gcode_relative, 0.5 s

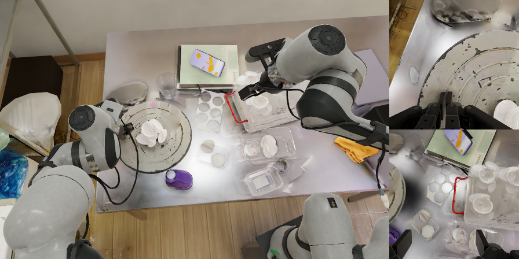R 464 -338 350, 29 8 -95, 0 -100 -8, 90. L 593 111 137, 22 -14 -97, 1 -99 14, 7. Camera 122 17 1100, 37 -16 -92, -39 -92 0

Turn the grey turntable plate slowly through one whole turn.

T1 G91 G1 X0.0 Y0.0 Z0.0 A0.0 B0.0 C0.0 S89.5
T2 G91 G1 X-11.5 Y22.7 Z75.4 A0.0 B-0.1 C-0.1 S32.4
